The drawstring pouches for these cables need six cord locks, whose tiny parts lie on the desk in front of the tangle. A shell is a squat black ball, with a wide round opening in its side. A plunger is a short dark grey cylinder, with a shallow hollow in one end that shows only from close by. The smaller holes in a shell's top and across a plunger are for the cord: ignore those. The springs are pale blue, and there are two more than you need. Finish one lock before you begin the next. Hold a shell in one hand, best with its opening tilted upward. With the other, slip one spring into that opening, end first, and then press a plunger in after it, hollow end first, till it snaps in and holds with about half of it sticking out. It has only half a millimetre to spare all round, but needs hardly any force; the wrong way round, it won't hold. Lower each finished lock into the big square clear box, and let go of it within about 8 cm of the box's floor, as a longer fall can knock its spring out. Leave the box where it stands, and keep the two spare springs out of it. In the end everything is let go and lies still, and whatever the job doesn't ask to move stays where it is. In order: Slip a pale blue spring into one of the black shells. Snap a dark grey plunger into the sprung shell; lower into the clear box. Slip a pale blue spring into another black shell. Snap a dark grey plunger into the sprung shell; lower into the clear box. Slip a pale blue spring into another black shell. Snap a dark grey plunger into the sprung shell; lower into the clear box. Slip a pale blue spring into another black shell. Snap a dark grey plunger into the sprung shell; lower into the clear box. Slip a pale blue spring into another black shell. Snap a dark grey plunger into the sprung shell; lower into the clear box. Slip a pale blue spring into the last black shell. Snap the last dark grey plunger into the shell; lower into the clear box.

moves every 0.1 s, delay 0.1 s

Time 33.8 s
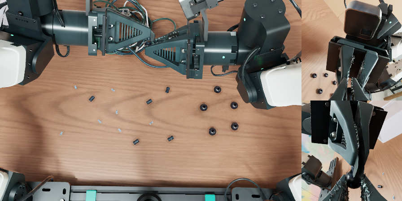C571 R493622314400503505505561579014 L492614319599510496505425434006

L500500495517501501500
L501501495513501501500
L501499497509500501500
L501499498506499501500
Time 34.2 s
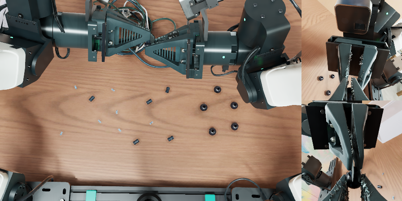C571 R493622314400503505506561579014 L492615317599510495503434425006

L501499498504499501500
L501499498503499501500
L501499498503499500500
L501499498
